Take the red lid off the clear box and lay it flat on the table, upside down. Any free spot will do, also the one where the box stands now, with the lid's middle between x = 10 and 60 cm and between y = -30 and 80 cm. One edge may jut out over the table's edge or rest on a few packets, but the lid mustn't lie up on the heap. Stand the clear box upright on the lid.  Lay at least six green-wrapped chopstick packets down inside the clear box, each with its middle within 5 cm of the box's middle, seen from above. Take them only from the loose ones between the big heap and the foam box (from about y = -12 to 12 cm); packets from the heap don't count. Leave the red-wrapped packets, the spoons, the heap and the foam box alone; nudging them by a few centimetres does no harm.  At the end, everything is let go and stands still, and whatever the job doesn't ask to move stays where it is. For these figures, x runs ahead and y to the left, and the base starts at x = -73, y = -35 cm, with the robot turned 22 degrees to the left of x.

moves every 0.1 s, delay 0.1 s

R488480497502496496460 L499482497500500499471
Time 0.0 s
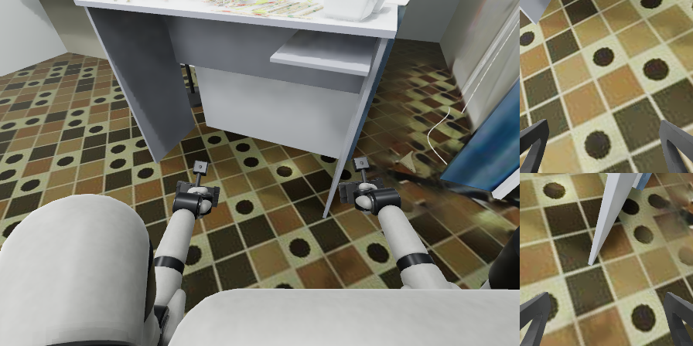C546 R580657383510567573598482504089e573603265 L444659380488566574598521498089e453604264

R479462494504493491460 L498461496500500499471
R473454492506492489465 L496450495501500499483
R478458490505493488486 L496452494500499499500
R479461488504493488500e505502487 L498455493499500498500e498500496
R478458490505493488500e504501491 L499457492
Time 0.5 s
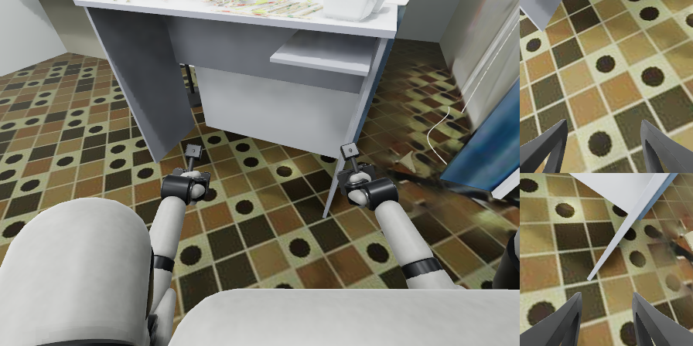C546 R568636381509559580594468513039e576604260 L443639378489566574598518498059e450604261

R474458491505492489500 L497455493500500498500
R473459491504491489500 L499454494
R478457492505492488500 L498454494500500498500
R478450495507492488500 L500450495
R477451494506493488500e511488513 L500450495501500498500
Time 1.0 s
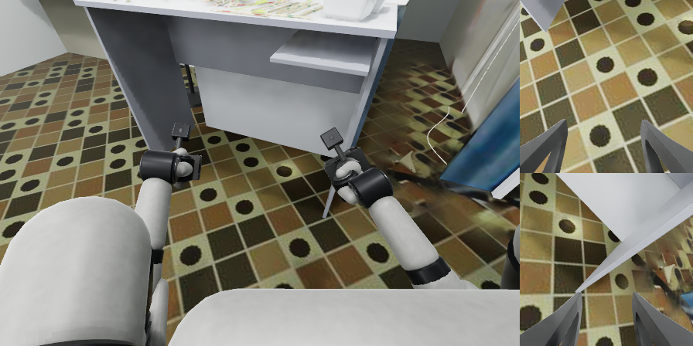C546 R552615376505551586584451524039e581601260 L442619374491568573599515499059e448602262

R478452494506493488500e510486516 L500451495
R474453494506492489500 L500451495500500498500
R475453495506492488500 L501450495501501497500
R476452495506492488500 L500448496
R477450495506492489500 L497450494500500500500
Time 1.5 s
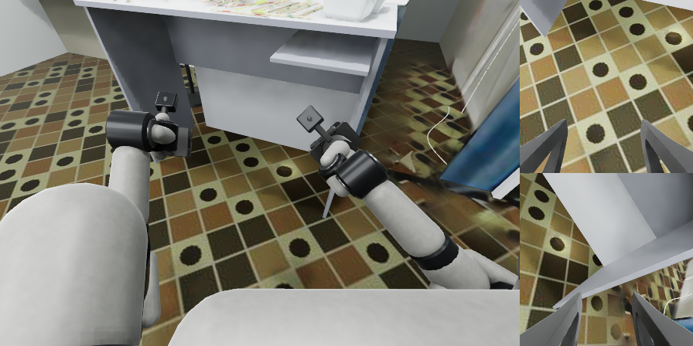C546 R538591372501541591569433529039e586593269 L442596371495568573600509498059e445597269

R475450495506492489500 L493451494502502500500e482467503
R487468498503496493500 L495465495498498501500
R488464499504496492500 L498464496501500501500
R494478499503498494500 L501472495497498501500
R485465497505495493500 L499465495500501500500
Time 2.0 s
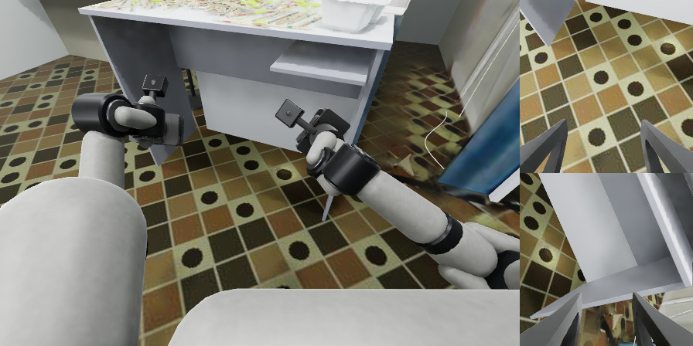C546 R530579368497535593556423531039e590582275 L442584369497566575600508497059e439590270

R493472500504498495500 L500474494497498500500
R485465497504496493500e498464505 L498466495500500500500
R491474499503497494500e497471499 L500474494497498500500
R481469495502494494500 L499465495501500500500
R490476498503497495500 L499473495497498501500
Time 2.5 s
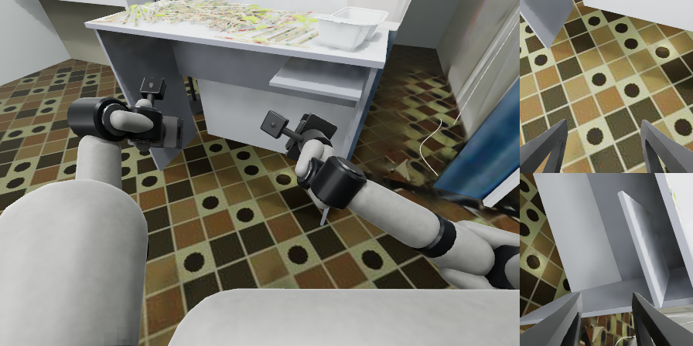C546 R523583370491530595545416530039e591583281 L442589369497566575600506498059e441595271

R482467496503495493500 L498466495500500500500
R490475499503497495500 L501474495497499500500
R483463497504495494500 L498466494500500500500
R492472500504497495500 L500474494497498500500
R483464497505495493500 L498465495500500500500
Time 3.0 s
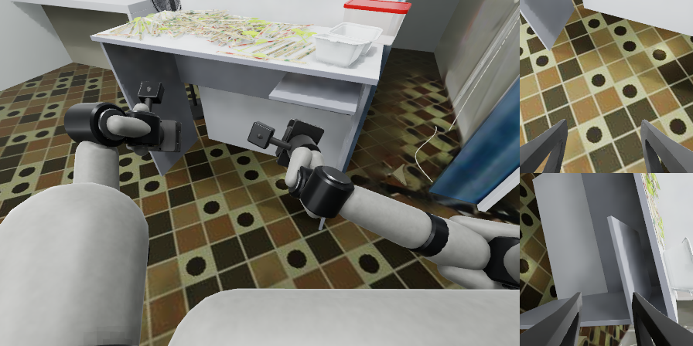C546 R516586366488527595536411530039e589583280 L441592366499566575600505498059e440597268

R490475498503497495500 L500475495497498500500
R482464496504495494500 L499465495500500500500
R491470500504498495500e496470501 L500474494497498500500
R483463497505495493500 L499465494500501500500
R489478497501496495500 L499474495497498500500
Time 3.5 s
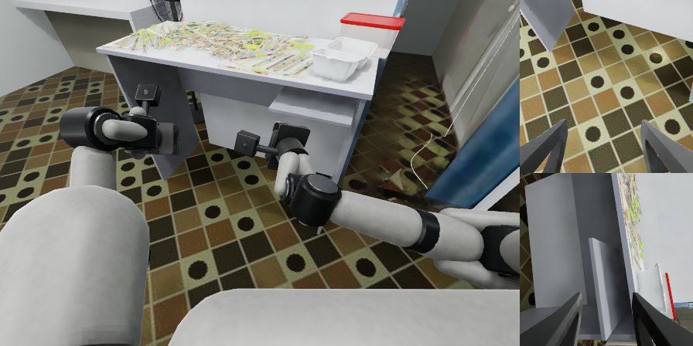C546 R509583365482522596524406526039e589577285 L441590365500567575600502498059e441596267

R483468497503494493500 L498465495500500501500
R489473499503497495500 L500473495497498501500
R482464497504495494500 L499465494500501500500
R489474499503497496500 L499474494497498500500
R482466496504495493500 L498466495500500500500
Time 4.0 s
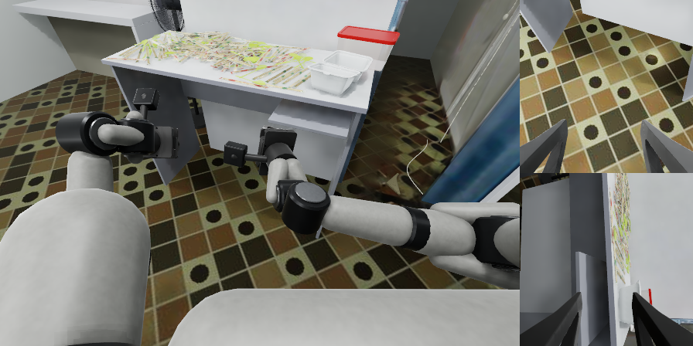C546 R500585363477520595513404524039e586575288 L440592363501567574600501498059e440597264

R489474499503497495500 L500475495497498500500
R482464497504494494500 L499465495500500500500
R490474499503497495500 L500473495498499501500
R483465497504495493500 L499465494500500500500
R487474498503496495500 L500474495497499500500
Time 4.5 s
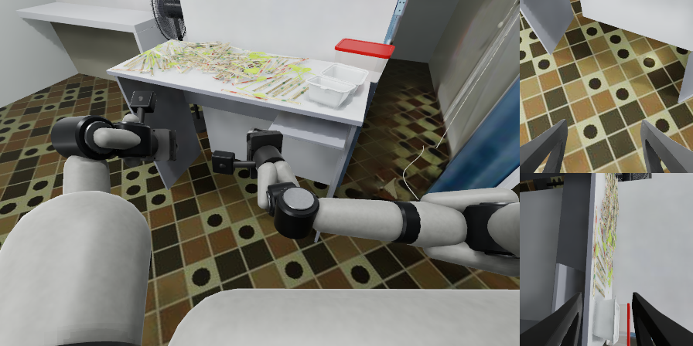C546 R494587360473517595503402519039e582573289 L440594361503567574600499497059e439599263

R482465496504494494500 L498466495500500500500
R489473499503497495500 L500475495498499500500
R494483500502498497500 L500484496
R500493501 L501493498
L500497498
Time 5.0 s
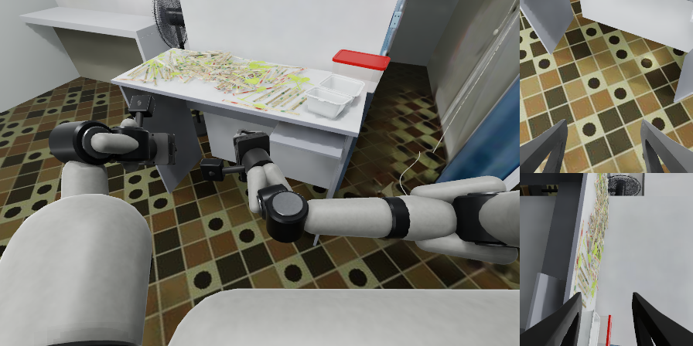C546 R486586360467515593496401515039e578570294 L438595360502568574600498499059e439600262

R502502501 L500499499
R501502501 L500499499
R501502500 L501498499
R501502500 L501498499
R501502500 L500498499
R501502500 L500498499
L500498499
R501502501 L500498499
L500498499
L500498499
L500497500
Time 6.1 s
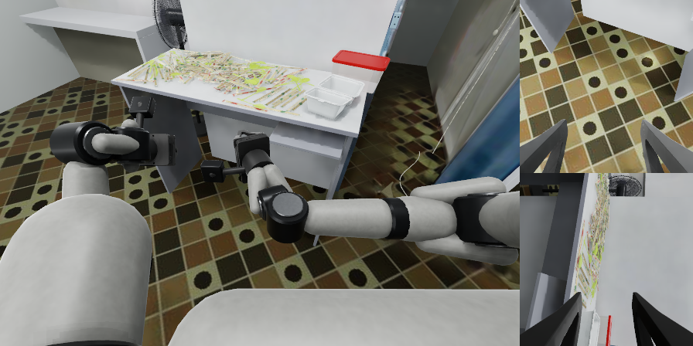C546 R486587360467516593495401515039e579570294 L438596360502568573600498499059e439600262

L500498500
hold
R501498500
R500498500
R500498500
R500497500
R500497500
R499497500 B505499498
R499497499 B510499495
R499497499 B515498494
R499497499 B518497493
R499497500 B519497492
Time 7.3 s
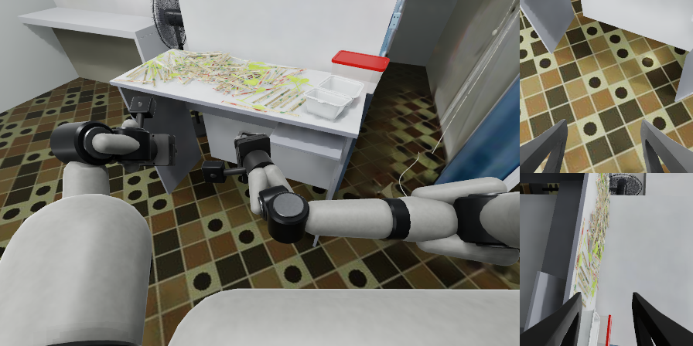C546 R487588361468516593494401515039e579570294 L438596360501568573600499499059e440600262

R499497500 B519496492
R500498500 B519496492
R500498500 B519496493
R499497500 B519497493
R499497500 B519497492
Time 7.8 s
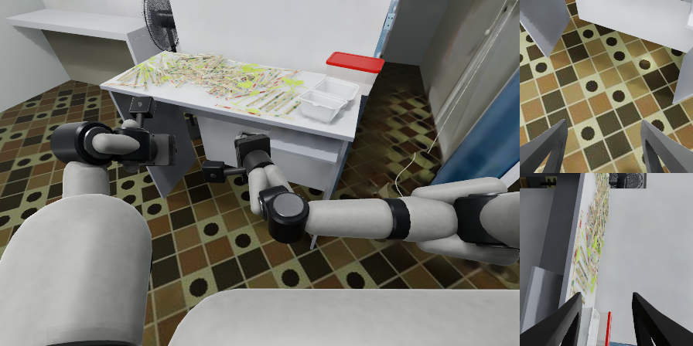C545 R490591366468516594495401515039e582574298 L441600366502568573600499498059e442604268

R499497500 B519497492
R500497500 B519496492
R500498500 B519496492
R500498500 B519496493
R499497500 B520497493
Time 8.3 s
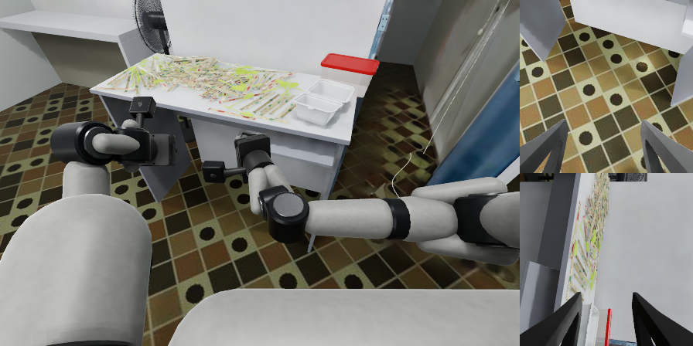C546 R487590361469516594495401515039e579573293 L438599361502568573600499498059e439603263

R499497500 B520497492
R499497500 B520497492
R500498500 B519496492
R500498500 B519496492
R500498500 B519496492
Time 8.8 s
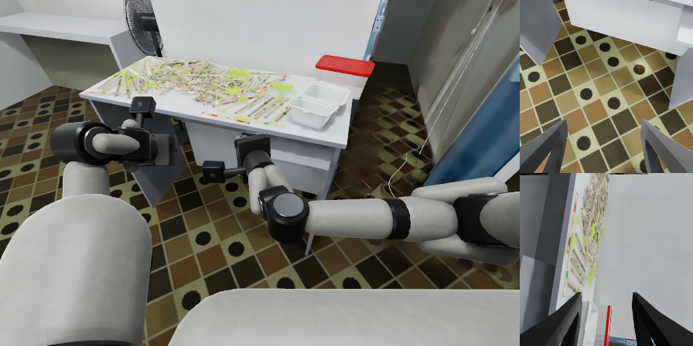C546 R489587364468516594495401515039e580570296 L440596364502568573600499498059e440600266

R500497500 B519497493
R500498500 B519497493
R500498500 B519497493
R500498500 B519496492
R500498500 B519496492
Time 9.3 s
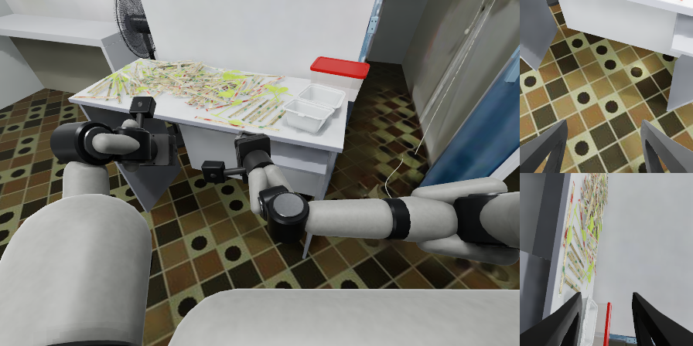C546 R488587362468516593494401515039e580570295 L439595361501568573600499499059e441599263

R500498500 B519496492
B520496492
R500498500 B520497493
B520497493
B519497492
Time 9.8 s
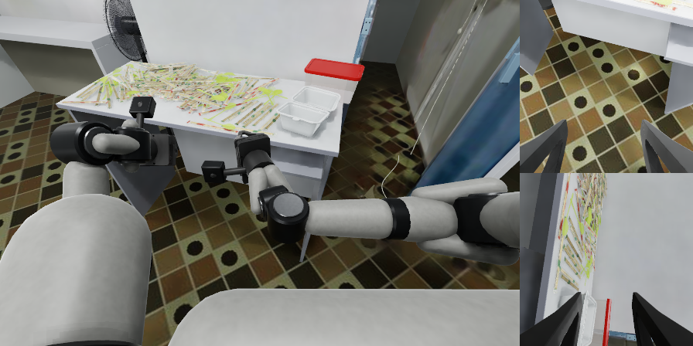C546 R488588362468516593495401515039e580571294 L439597361502568573600499499059e440601263

B519497492
B519496492
B519496492
B519496493
B519497493
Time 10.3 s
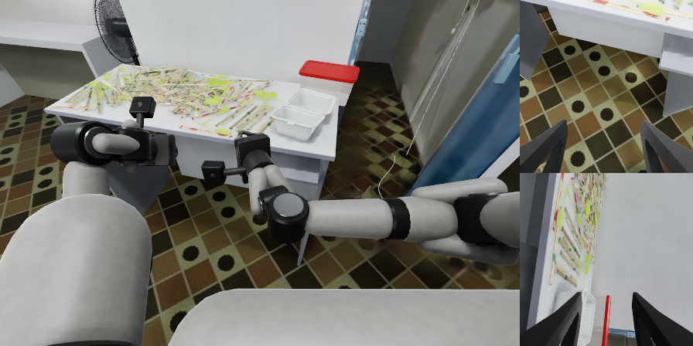C546 R484590365467516593494401515039e576573298 L435598364501568573600499499059e437602266

B519497492
B520497492
B520496492
B520496492
B519496493
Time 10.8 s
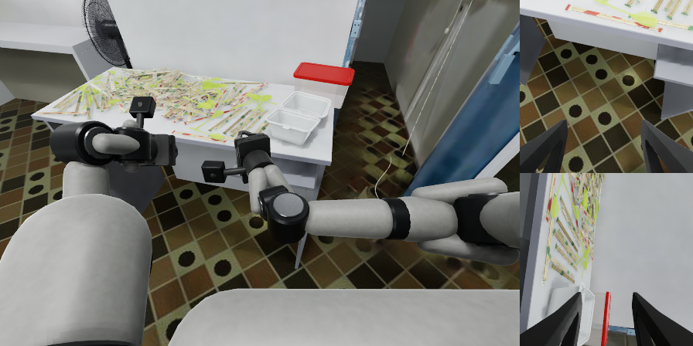C546 R488587362467516593495401515039e580570295 L439596361501568573600499499059e441600263

B519497493
B519497492
B519497492
B519497492
B519496492
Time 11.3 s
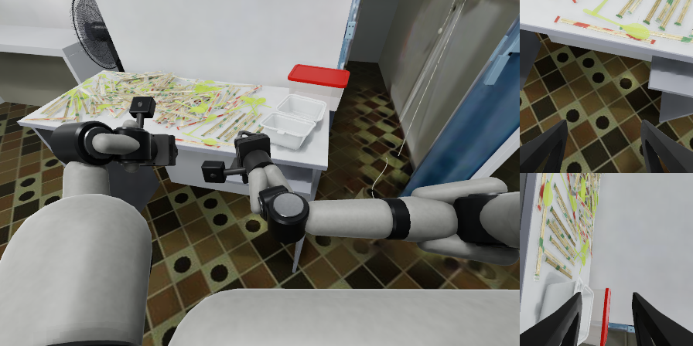C546 R490588360468516594495401515039e581571292 L441596360502568573600499498059e441600262

B519496493
B519496492
B520497493
B520497493
B520497492
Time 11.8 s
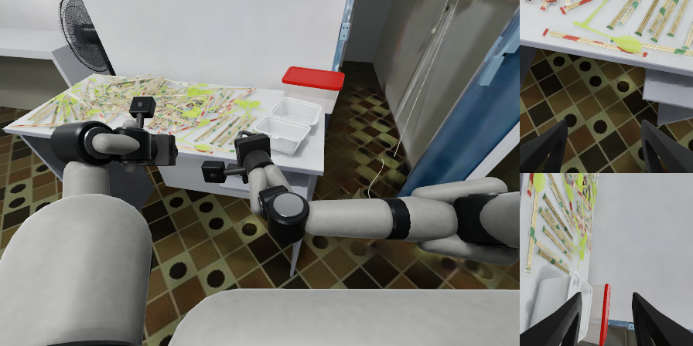C546 R491586364468516593495401515039e583569296 L442594363502568573600499499059e444598265

B519497492
B519497492
B519497492
B519496492
B519496493
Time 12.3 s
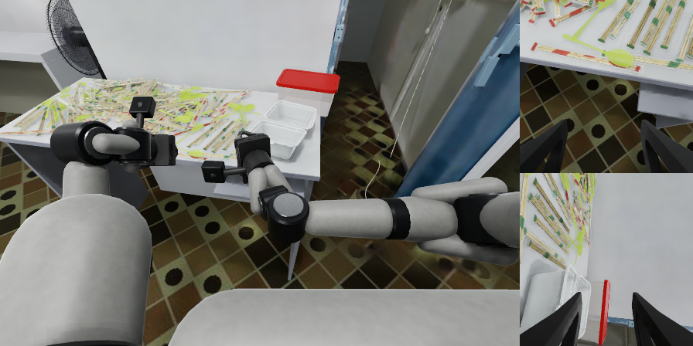C546 R488587364468516593495401515039e579570296 L439596363502568573600499499059e440599266

B519496493
B519497492
B520497492
B520497492
B520497492
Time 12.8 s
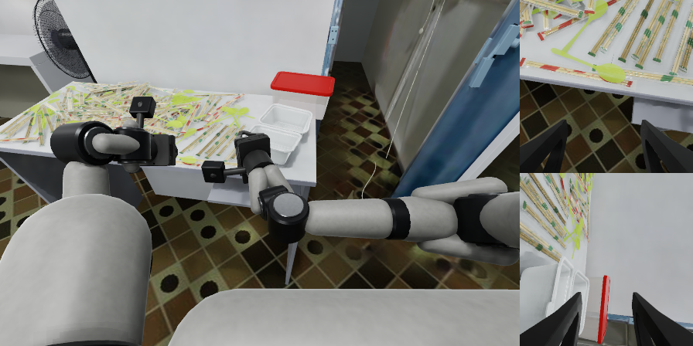C546 R485589359469516594495401515039e576572290 L436598359503568573600499498059e436602261

B519497493
B519497492
B519496492
B519496492
B520496493
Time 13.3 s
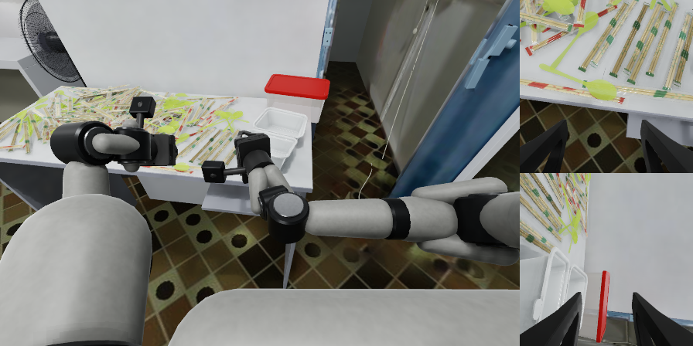C546 R491588364467516593494401515039e583571297 L442596363501568573600499500059e444600265

B520497493
B520497493
B519497492
B519497492
B519497492
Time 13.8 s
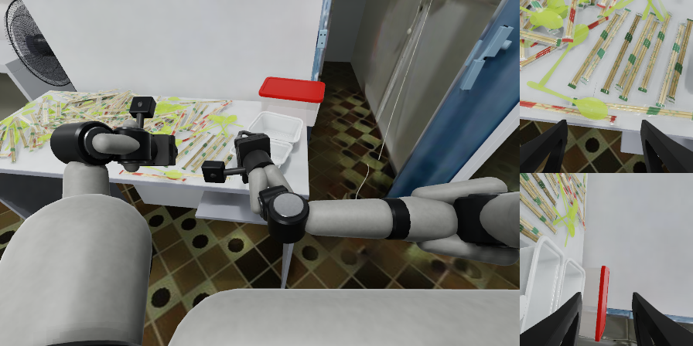C546 R489585361467516593495401515039e581568294 L440594360501568573600499499059e441597262

B519497492
B519497493
B519496493
B519496492
B520496492
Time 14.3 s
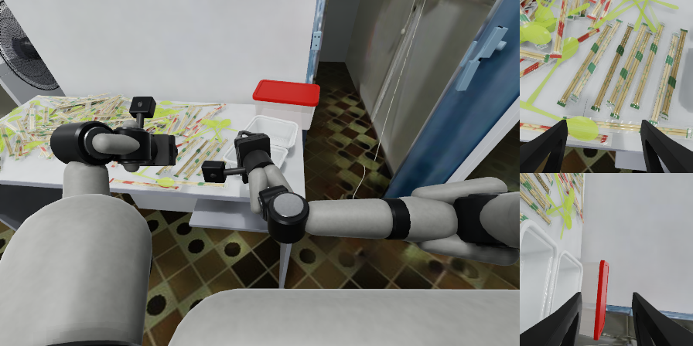C546 R489589366467516593494401515039e581572300 L440597365501568573600499500059e442601267

B520497492
B520497492
B520497493
B519497493
B519497492
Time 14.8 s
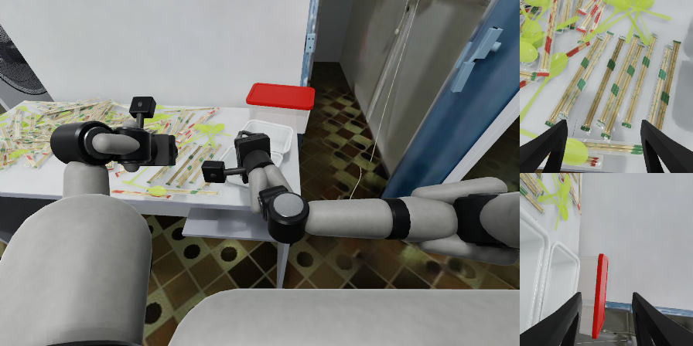C546 R487586363468516593495401515039e579569296 L438595363502568573600499499059e440599265

B519497492
B519497492
B519497492
B520497492
B520497492
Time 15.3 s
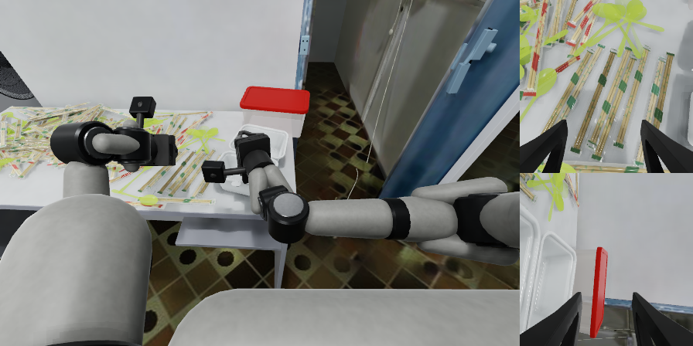C546 R489587361468516594495401515039e580570293 L440596360502568573600499498059e441600262

B520497493
B519496493
B519496493
B519496492
B519497492
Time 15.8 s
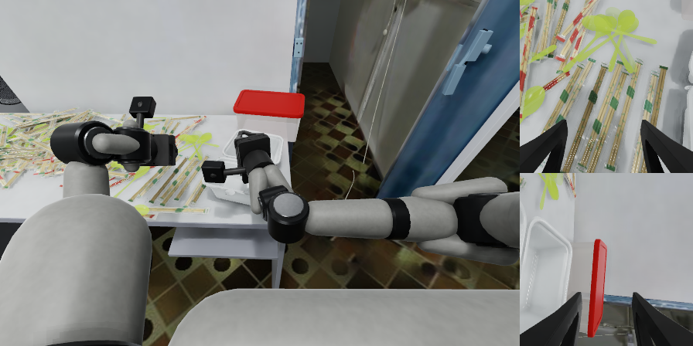C546 R490585364468516593495401515039e581568296 L441594363502568573600499499059e442598265

B519497492
B519497492
B520497493
B520497492
B520497492
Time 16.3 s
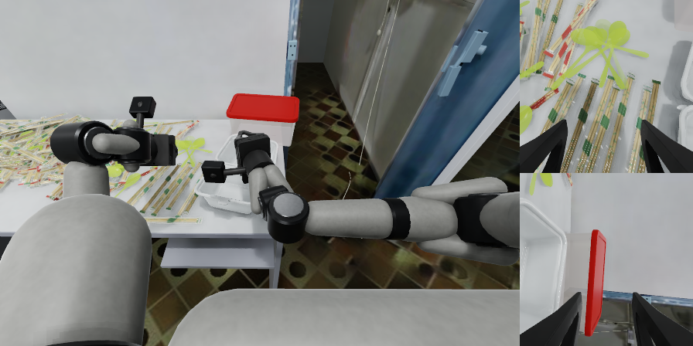C546 R490586364468516594495401515039e582569296 L441595363502568573600499498059e442599265

B519497492
B519497493
B519497493
B519497493
B520497492
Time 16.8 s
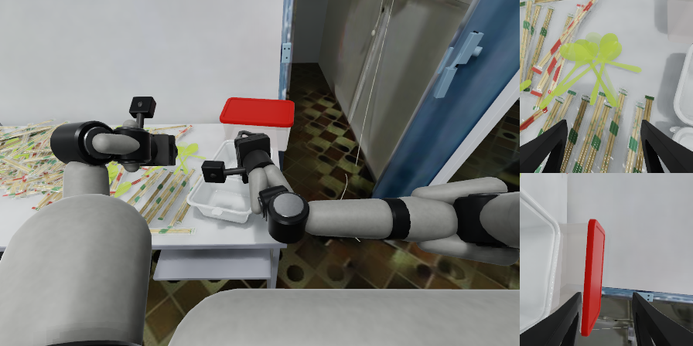C546 R490587362468516593495401515039e582570294 L441595361502568573600499499059e442599263

B520497492
B520497492
B519497492
B519497492
B519497492
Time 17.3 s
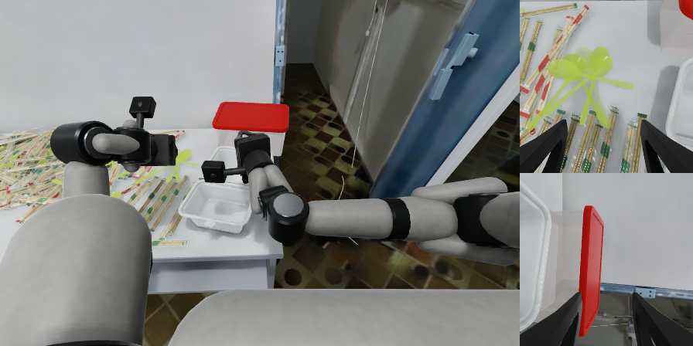C546 R487586362467516593494401515039e579569295 L438595360501568573600499500059e440598263

B519497493
B519497493
B519497493
B520497492
B520497492
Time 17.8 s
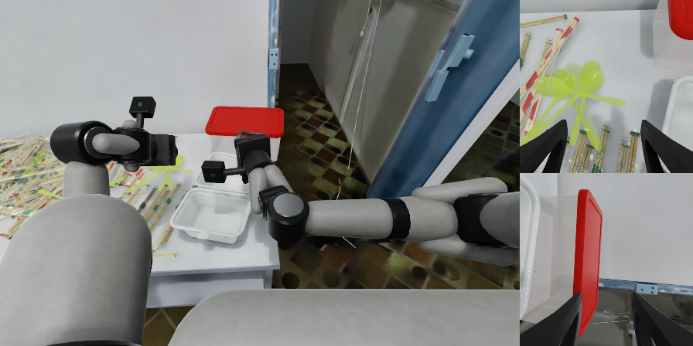C546 R486587362467516593495401515039e578570295 L437596361501568573600499499059e439600263

B520497492
B515497495
B509498497
hold
hold
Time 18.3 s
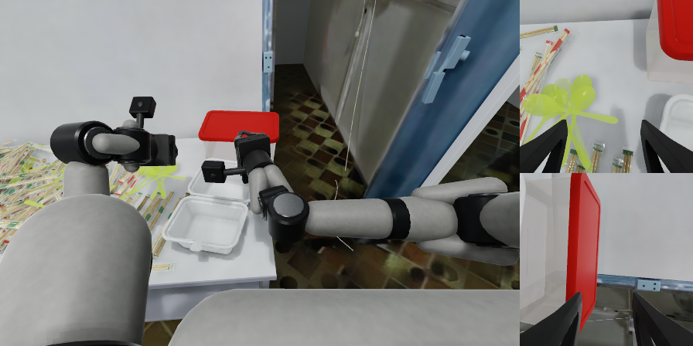C545 R488586364467516593494401515039e579570297 L439595363501568573600499500059e439598264

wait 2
R491503504500503501495 L491498501502506499500
R483506507501506501495 L483497502505513498500
R477507508501507501500 L475499500505515499500
R476505507502506501500 L478503498504516499500
R476506507502506501500 L480502499504516499500
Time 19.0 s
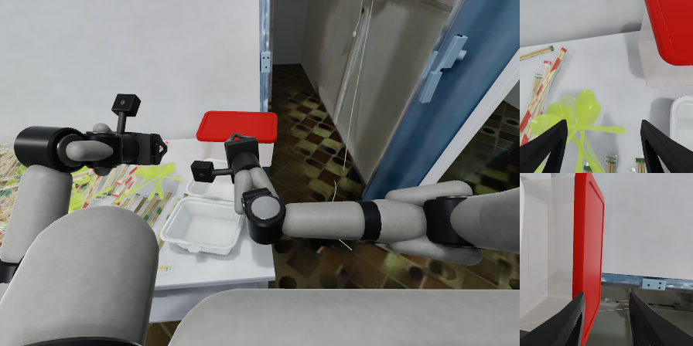C545 R482590367474515595495401514034e570573299 L432593364516561577599496483059e426589254

R478507507501507501500 L479502499504516500500
R478505507501507502500 L478502500504515500500
R477504508502507502500 L478501500504515499500
R479505510501508501500 L478500500505515498500
R479505510501508501500 L477499500506515499500
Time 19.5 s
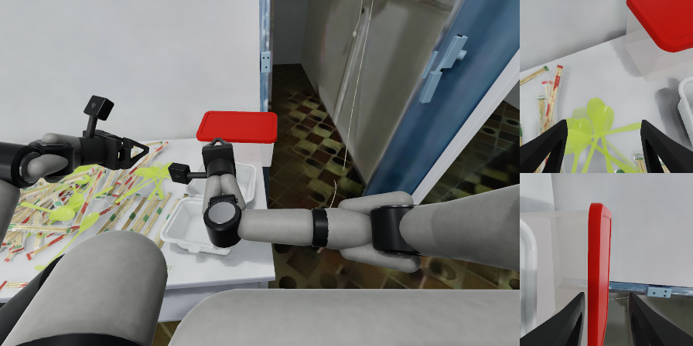C545 R471596370485513598497401512034e552579298 L422592365540552576590496456059e415578245

R479504511502507502500e461508489 L478499500505515499500
R481505511501506502500e464507487 L480498501504514499500
R487504506499503501500 L488499501502509500500
R491501507 L490496501503508500500
R495500512 L492495502504509500500
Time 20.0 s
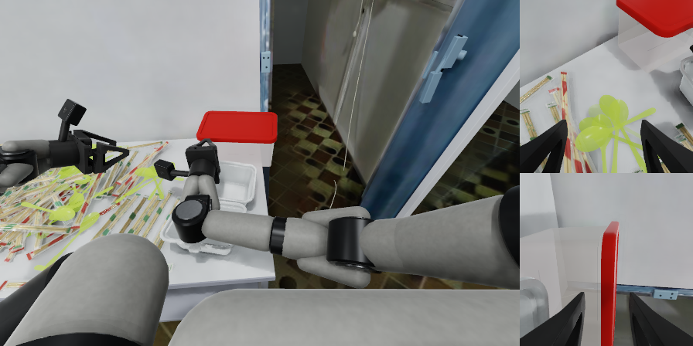C545 R463599375494512599499401512034e535582294 L412593365557545569578497438059e413574246

R498500513501502501500 L487498501503507500500
R497499509e490503495 L492496501502507500500
R497499505e494504494 L494495501502505500500
R499503505 L498495501
R499505507 L500498500
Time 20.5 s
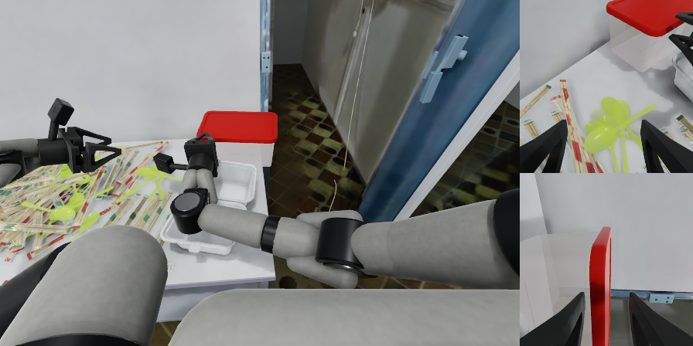C545 R462598380496508600500400508034e532582293 L408592365564540565572499430059e412571249

R500503509
R499500508
R500499505
R500498503
R500498502
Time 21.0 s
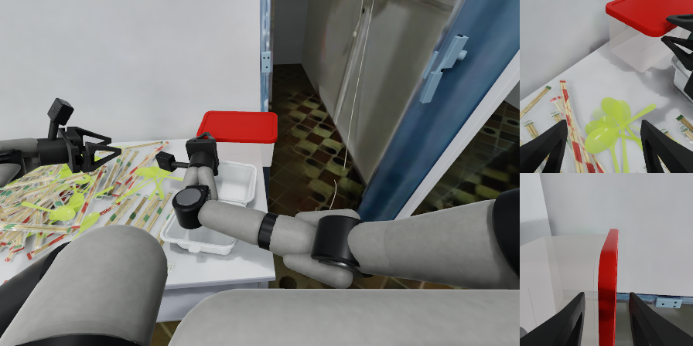C545 R462600382496510599500401510034e530581293 L408592365564540565571500430059e412571249

R500498502e499502497
R500498501e499503497
R500502500
hold
hold
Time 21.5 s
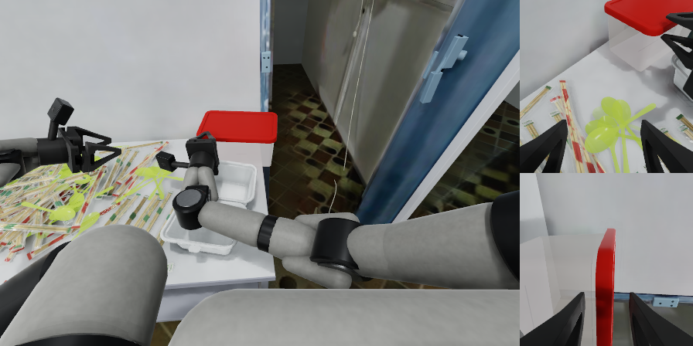C545 R462599382496509600499400509034e530582293 L408592365565541565571500429059e412571249

hold
hold
hold
hold
hold
